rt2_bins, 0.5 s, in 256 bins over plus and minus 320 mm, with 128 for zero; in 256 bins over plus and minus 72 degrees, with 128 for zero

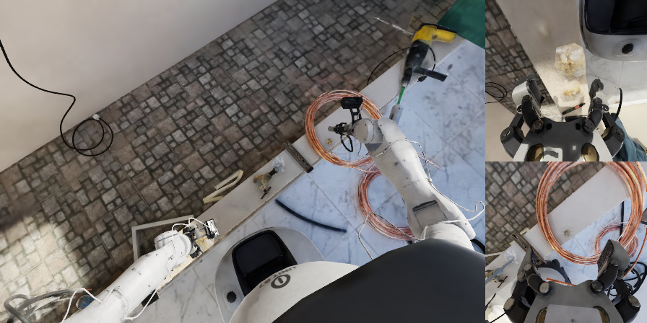R 416 -549 170, 43 -18 -88, -39 -92 0, 119. L 279 205 78, 0 -18 -98, -100 5 -1, 93. Camera 229 21 1099, 25 -13 -96, -45 -90 0

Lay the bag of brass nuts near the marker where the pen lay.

0 128 128 128 128 128 128 0 128 126 128 128 129 130 55
